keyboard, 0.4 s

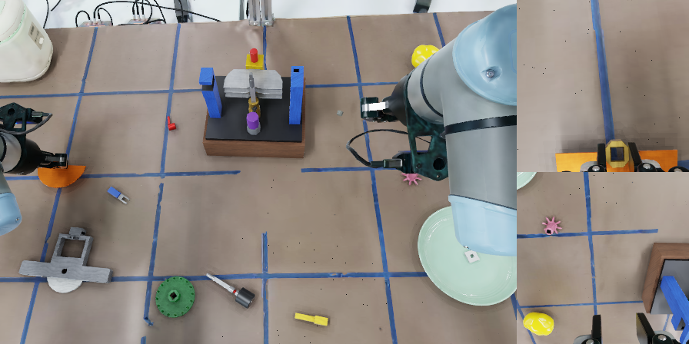R 183 512 332, 0 91 42, -100 0 -2, 33. L -504 769 391, 2 94 34, 100 0 -6, 22. Camera 802, -5 91 42, 100 5 0

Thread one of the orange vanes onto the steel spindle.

L> d70 r52 s7 q1 x12
